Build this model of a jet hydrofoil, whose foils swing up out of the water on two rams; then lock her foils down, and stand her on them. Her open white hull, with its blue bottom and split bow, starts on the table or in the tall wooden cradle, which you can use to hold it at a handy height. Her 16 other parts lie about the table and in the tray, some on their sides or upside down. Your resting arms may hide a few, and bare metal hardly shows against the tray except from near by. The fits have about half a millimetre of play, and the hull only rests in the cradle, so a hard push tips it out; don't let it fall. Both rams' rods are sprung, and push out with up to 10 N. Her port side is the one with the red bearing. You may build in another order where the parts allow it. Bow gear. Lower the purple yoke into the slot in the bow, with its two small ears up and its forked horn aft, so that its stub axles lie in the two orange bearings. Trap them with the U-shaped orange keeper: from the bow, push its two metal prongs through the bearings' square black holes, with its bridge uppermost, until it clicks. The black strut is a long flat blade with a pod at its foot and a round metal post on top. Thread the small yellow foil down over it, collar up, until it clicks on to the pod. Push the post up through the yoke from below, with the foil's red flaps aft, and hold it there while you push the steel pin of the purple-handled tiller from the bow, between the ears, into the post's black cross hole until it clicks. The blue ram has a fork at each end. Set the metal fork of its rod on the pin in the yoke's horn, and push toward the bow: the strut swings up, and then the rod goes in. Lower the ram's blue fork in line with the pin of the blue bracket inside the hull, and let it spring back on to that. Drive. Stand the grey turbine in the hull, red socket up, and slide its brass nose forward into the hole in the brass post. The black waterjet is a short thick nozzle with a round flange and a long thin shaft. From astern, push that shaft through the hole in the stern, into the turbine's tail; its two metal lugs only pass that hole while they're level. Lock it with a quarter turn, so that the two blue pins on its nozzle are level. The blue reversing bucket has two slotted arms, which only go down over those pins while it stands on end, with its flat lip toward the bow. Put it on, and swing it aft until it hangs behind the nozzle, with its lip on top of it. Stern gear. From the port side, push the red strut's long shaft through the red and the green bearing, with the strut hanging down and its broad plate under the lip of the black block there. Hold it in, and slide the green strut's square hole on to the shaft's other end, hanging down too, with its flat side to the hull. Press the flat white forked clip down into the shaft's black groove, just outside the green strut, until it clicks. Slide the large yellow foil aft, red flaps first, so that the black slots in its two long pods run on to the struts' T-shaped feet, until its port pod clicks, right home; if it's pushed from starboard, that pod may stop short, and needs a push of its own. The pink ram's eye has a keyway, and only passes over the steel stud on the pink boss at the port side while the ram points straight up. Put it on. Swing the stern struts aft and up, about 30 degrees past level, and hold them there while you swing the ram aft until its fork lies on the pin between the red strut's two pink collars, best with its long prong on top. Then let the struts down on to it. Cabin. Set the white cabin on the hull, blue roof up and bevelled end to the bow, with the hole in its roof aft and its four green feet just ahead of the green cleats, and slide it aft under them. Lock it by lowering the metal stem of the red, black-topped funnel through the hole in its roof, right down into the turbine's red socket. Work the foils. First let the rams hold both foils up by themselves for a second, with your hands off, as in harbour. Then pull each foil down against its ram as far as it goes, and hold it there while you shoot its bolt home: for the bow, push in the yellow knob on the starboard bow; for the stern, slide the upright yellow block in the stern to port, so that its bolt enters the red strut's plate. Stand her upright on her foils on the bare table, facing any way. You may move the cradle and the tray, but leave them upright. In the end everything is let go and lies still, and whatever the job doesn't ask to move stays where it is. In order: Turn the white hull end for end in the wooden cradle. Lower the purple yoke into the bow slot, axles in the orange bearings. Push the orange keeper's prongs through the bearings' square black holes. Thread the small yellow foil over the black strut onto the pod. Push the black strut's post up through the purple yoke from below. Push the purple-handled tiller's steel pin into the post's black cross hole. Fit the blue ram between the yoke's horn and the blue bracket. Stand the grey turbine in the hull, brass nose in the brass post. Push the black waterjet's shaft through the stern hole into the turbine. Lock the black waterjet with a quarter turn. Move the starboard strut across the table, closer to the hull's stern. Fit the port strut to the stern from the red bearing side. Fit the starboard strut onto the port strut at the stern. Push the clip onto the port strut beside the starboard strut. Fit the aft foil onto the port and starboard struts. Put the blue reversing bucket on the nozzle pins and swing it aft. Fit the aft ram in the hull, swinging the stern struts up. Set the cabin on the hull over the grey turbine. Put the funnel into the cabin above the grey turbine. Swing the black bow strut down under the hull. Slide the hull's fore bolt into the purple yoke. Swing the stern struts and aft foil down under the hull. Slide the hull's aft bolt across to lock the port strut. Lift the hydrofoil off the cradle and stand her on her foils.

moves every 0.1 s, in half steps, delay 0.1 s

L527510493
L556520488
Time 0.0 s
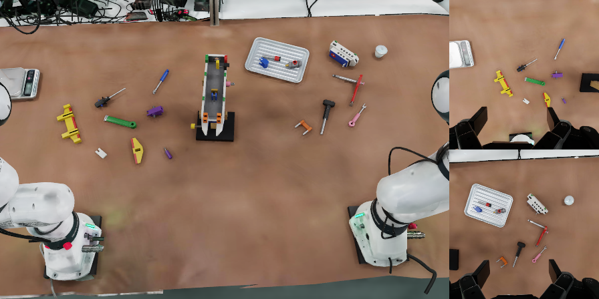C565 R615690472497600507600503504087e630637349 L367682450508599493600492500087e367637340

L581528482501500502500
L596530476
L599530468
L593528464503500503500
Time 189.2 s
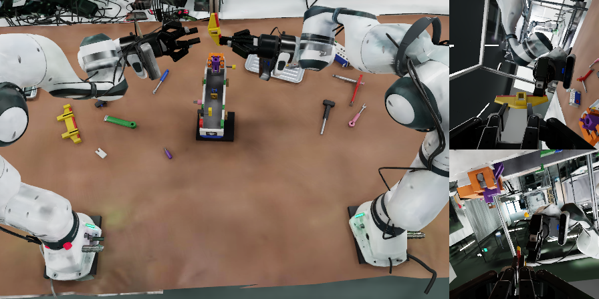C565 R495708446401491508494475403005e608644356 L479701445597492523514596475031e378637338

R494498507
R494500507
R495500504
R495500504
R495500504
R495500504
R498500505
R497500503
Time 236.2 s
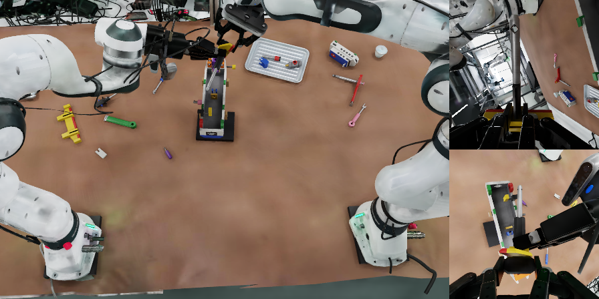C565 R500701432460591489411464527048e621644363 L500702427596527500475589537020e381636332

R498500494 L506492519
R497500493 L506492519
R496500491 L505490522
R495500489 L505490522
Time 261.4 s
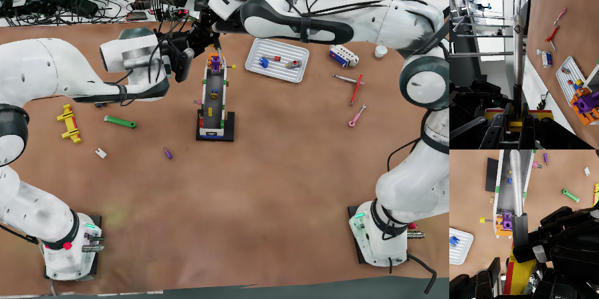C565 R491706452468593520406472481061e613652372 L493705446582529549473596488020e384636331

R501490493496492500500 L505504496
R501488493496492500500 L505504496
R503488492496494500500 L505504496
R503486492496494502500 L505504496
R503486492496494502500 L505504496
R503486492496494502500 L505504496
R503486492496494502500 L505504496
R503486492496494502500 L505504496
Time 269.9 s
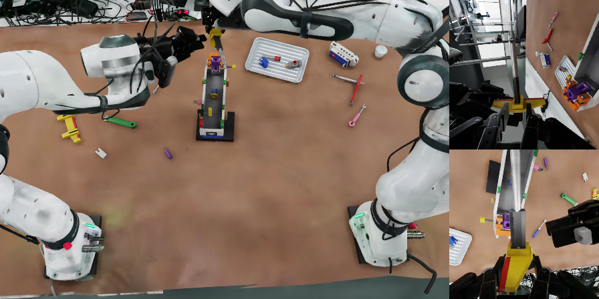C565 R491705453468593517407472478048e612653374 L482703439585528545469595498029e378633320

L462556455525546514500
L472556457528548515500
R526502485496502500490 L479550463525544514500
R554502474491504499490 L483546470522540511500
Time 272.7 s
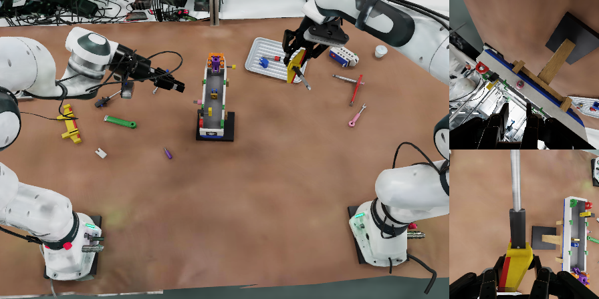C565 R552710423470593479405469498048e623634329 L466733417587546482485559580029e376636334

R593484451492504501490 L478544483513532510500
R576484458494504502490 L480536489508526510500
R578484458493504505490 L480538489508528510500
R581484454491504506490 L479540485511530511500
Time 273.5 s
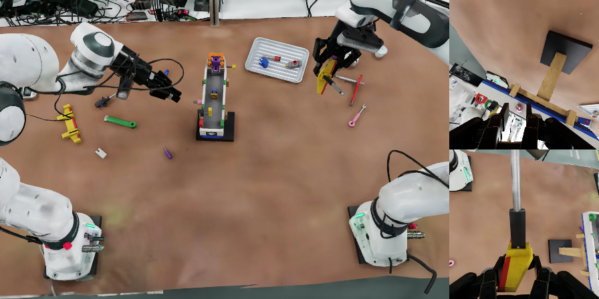C565 R575710413472590468404472504048e634633323 L462741413578556472500544590029e377637337

R583492444486506508490 L481544480512532513500
R568490455489506509490 L487536484508528510500
R567494451486510508490 L485538484509528511500
R568498444481512508490 L482542483512530513500
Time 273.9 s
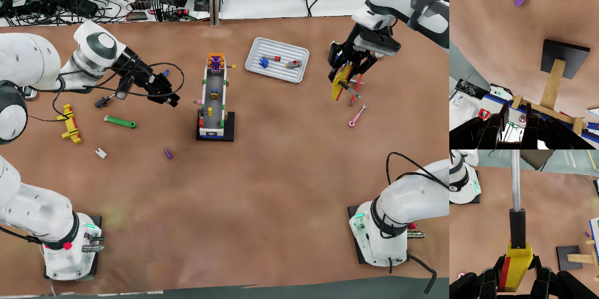C565 R586711408471587461404472509048e639633321 L460745411573561468510537592029e378637338

R575502439477514507490e553508470 L480548482514534514500
R579506435471520509490e556508473 L479554480517536515500
R579508433468524511490 L477558481521540515500
R560504441471524509490 L479552487519534514500
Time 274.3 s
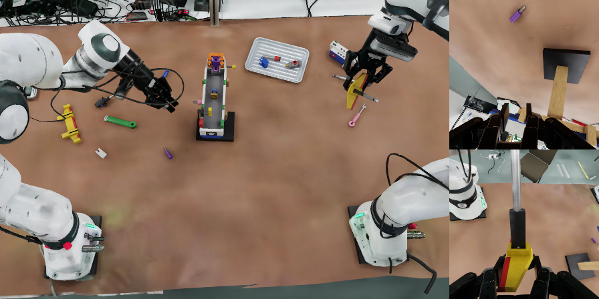C565 R597713401468581451405473518048e642633320 L457750408565567463522530593029e378638339

R556508441469526508490 L478556483519536516500
R555510439466528507490e546510481 L473560481522540517500
R541506451474524506490e549510482 L476552484517532515500
R534512460473528507490 L475554480519534516500
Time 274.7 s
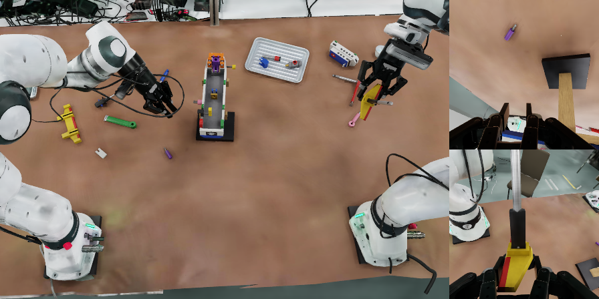C565 R607717393461571442408476532048e646634321 L455755405555574461536520591029e379638340

R524516464469532508490 L469560478522538517500
R510524472465538510490 L465566473527542519500
R498534484462542513490e515502526 L464568469530546520500
R474542504463548515490e501500545 L463568468530546520500
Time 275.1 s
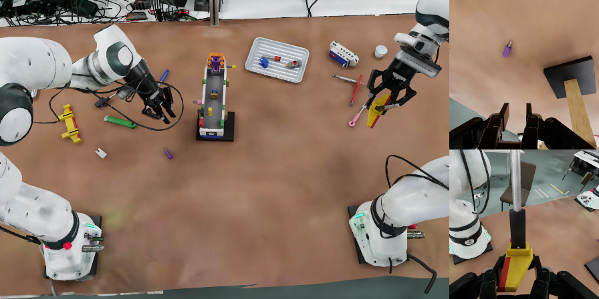C565 R613721388452562438414481547048e649634322 L452762402544581462551512585029e381638339

R457548522463550515490 L463564468530548520500
R439554542467552514490 L461560468529546518500
R429558555470550510490 L459556469531546518500
R442546549477540507490 L464540476523534514500
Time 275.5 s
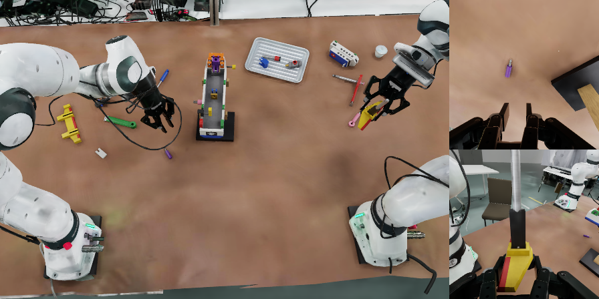C565 R608728389435547440428486568048e647634329 L449772398530590467568504573029e382638338

R441546550479538506490 L466536475521532513500
R438542554481538508490 L467534477521532513500
R435540557483540507490 L468536479521532513500
R431544558485538506490 L476544478517524510500
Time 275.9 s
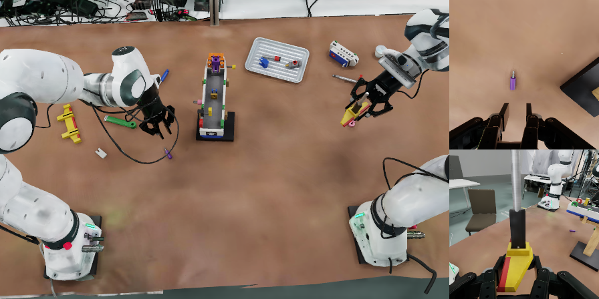C565 R600736394426539446439493579048e641635339 L446778396521594473579500562029e383638337

R428544562487536505490 L482550477513518510500
R424544563490536506490 L486558477507514508500
R441534552493528503490 L490548485505510507500
R441534550494526502490 L493538492502508506500
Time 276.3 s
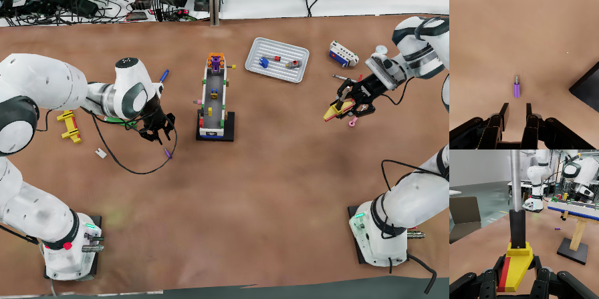C565 R590743401418534454450496587048e634636347 L445783392517596478583498556029e384638337

R436530554497524503490 L495526498500506506500
R428532562500526504490 L496516500500506506500
R443526551499522503490 L496512500500506504500
R442530554501522502490 L496510502502504504500
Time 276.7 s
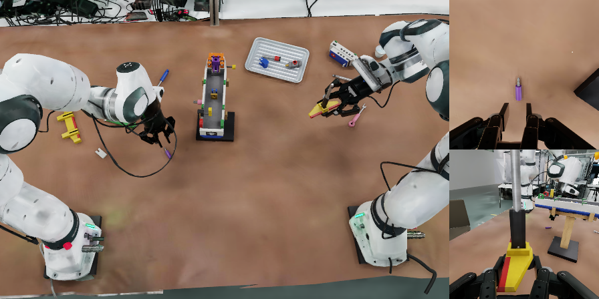C565 R579749406414532460458499591048e628638353 L444786392516596478584498555029e385639338

R438530560502522504490 L496510502500504504500
R431534569502524504490 L496510500500504504500
R446528559503520503490 L496510500500504504500
R445532561503518501490 L496510500500504504500
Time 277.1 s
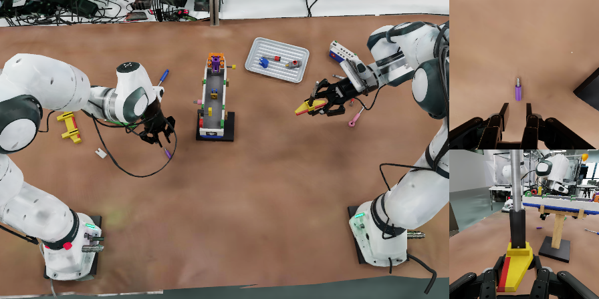C565 R570753411411530466464500593048e623640357 L444786392516596478584498555029e385639338

R441534567505520502490 L496510500500504504500
R433536573505522502490 L496510500500504504500
R448530562505518502490 L496510500500504504500
R446532563504518500490 L497510499
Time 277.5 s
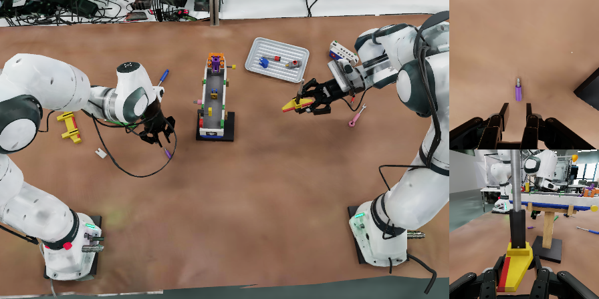C565 R561758416409529471470500595048e617643361 L444786392516596478584498554029e385639338

R444534568505520502490 L498510501
R436536576505524502490 L501506502
R450528563505520502490 L502502504
R448532564504518500490 L500500506
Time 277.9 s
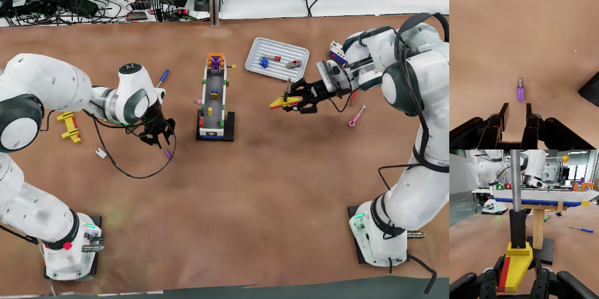C565 R551763421407528476476501597048e611647365 L443788391514596478585499552029e386639339

R444532568504520500490 L501498508
R436534576505522502490 L501498508
R451528565504520500490 L501498508
R449530566504520500490 L501498508
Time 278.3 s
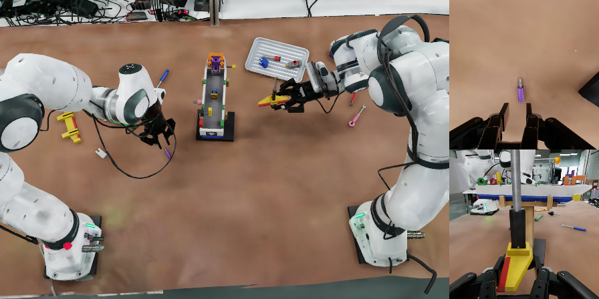C565 R542768426406527482481501598048e606651368 L444788391514596478585500552029e386639339

R445532572504522500490 L501498508
R437532578504524500490 L502498506
R452526567504520500490
R450530568502520499490
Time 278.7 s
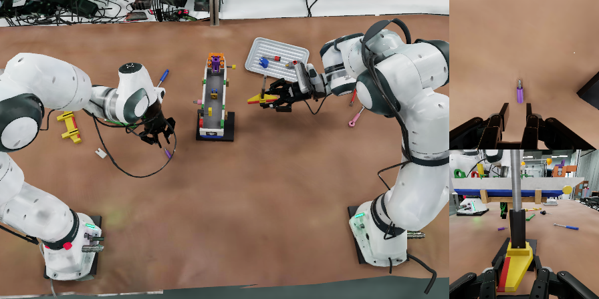C565 R533773432404526488488501599048e601656371 L444787392514597478585499553029e386639339

R451528570502520499490
R451526572502520499490
R454524568500520500490
R470514560500518500490
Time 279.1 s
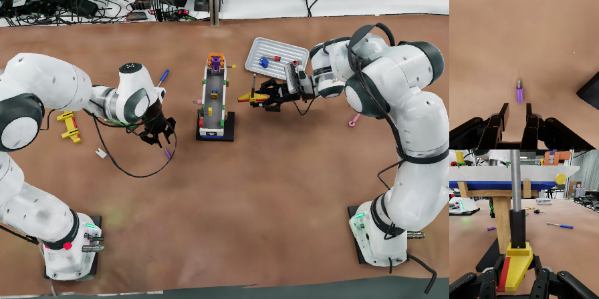C565 R524778436404526493492500600048e596661373 L444787392514597478585500553029e386639340

R478512557500516500490
R483506554500516500490
R485504554500516500490
R486502551499516498490
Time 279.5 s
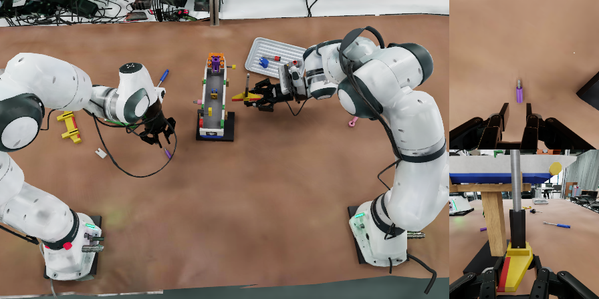C565 R519781439403525495495500600048e593664375 L444787392514597478585500553029e386639340

R487502548499516498490
R489502548499516498490
R491500547500514500490
R491502547500514500490e478512494
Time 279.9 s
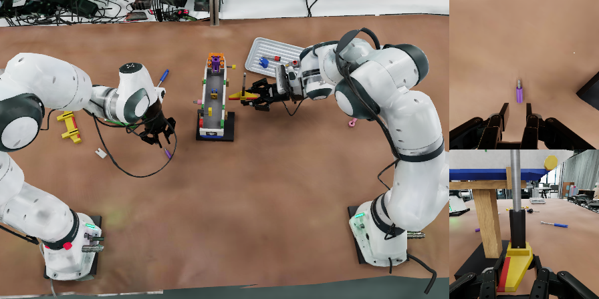C565 R516783441403525497497500600048e592666375 L444787392514597478585500553029e386639340

R495500545499514498490e477510492
R500498541499512498490
R504492537499512498490
R507488538500512500490
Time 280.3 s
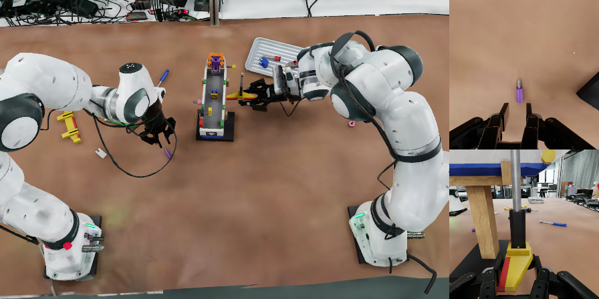C565 R514784442403525498498501600048e590668375 L444787392514597478585500553029e386639340

R511486539500512500490
R512486540502512499490
R511486539502512499490
R511486539500510500490
R511488537500510500490
R511488537500510500490
R511488537500510500490
R511488537500510500490
R511488537500510500490
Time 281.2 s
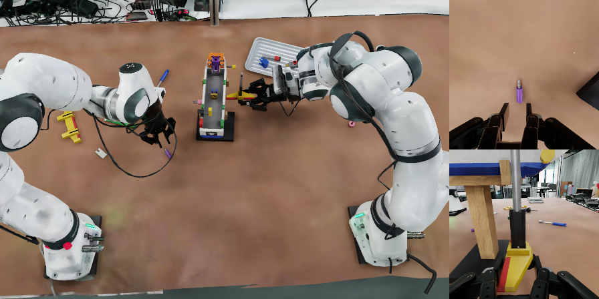C565 R514784442403525499499501600048e589668375 L444787392514597478585500553029e386639340

R508488531502510499490
R504492520502506499490
R500498506
hold
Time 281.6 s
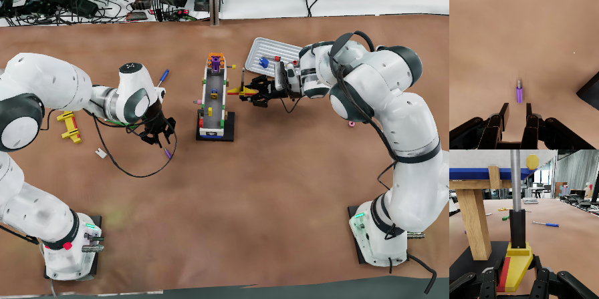C565 R516783446403525502502500600048e589668375 L444787392514597478585500553029e386639340

hold
hold
hold
hold
hold
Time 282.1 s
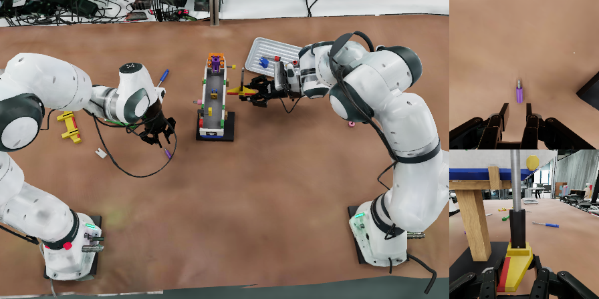C565 R515783447403525502502500600048e589668375 L444787392514597478585500553029e386639340

hold
hold
hold
hold
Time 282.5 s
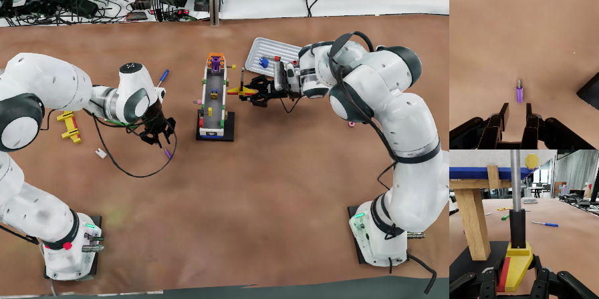C565 R515783447403526503503500600048e589668374 L444787392514597478585500553029e386639340

L502520495500500500511
L506542489500502500511
L504540490500502500511
L507550491
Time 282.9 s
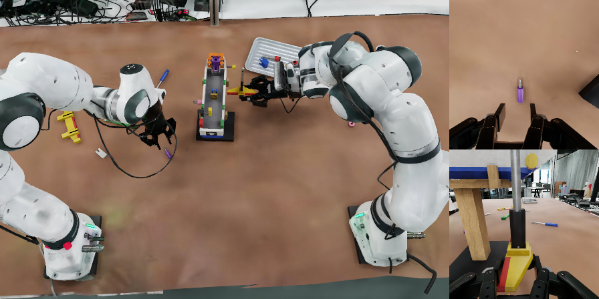C565 R515783447403526503503500600048e589668374 L444789391514596477585501553040e386640341

L508550493
L509548494
L509544496
L509538496
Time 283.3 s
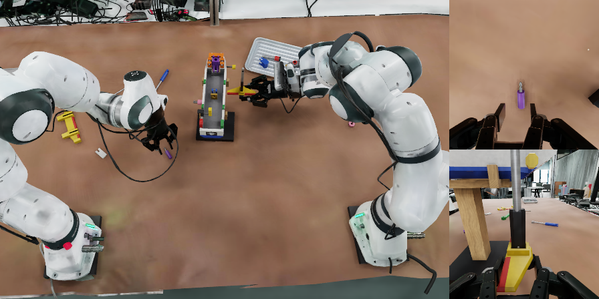C565 R516783447403526503503500600048e589668374 L444796389513596476585502553040e389642345

L508530499
L509524501
L509522501
L509522501
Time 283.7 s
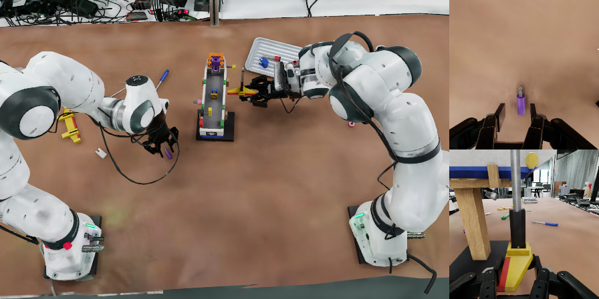C565 R516783447403526503503500600048e589668374 L445800388513596476585502553040e390644348

L510522498
L509518501
L509512501
L508508503
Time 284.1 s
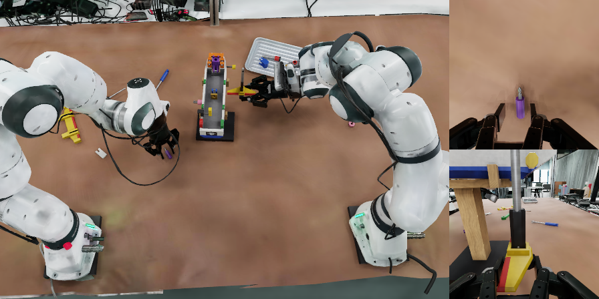C565 R516783447403526503503500600048e589668374 L445802387513596476585502553040e391645350

L506506504506502498500
L506504504506502498500
L505504502
L505504502
L503504503
L503504503
L503504503
L503504503
L503504503
L503504501
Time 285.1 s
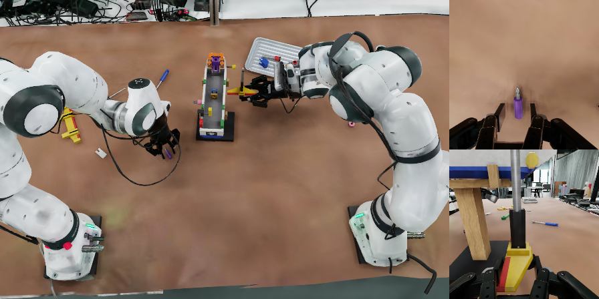C565 R516783447403526503503500600048e589668374 L446802388513596477585501553040e391645350

L497504499
L495504498
L493502499
L493500499
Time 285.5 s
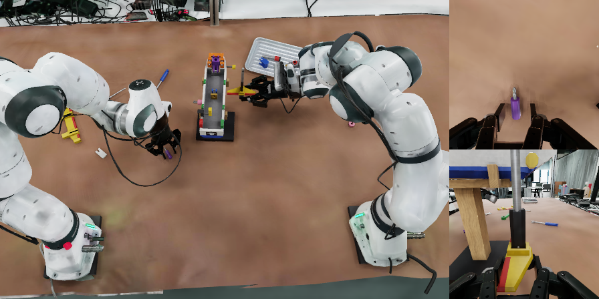C565 R516783447403526503503500600048e589668374 L447803388513597478585500552040e392646350

L495500498
L495500498
L495500498
L497498497
hold
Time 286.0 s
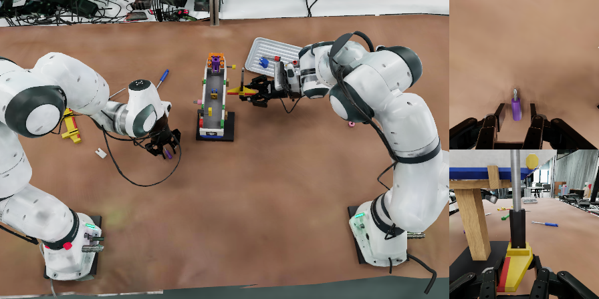C565 R516783447403526503503500600048e589668374 L446803388513597478585500552040e392646350

hold
hold
hold
hold
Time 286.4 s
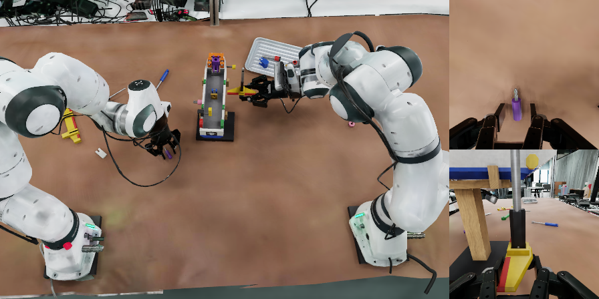C565 R516783447403526503503500600048e589668374 L446803388513597478585500552040e392646350

hold
hold
hold
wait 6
L500498500500500500460
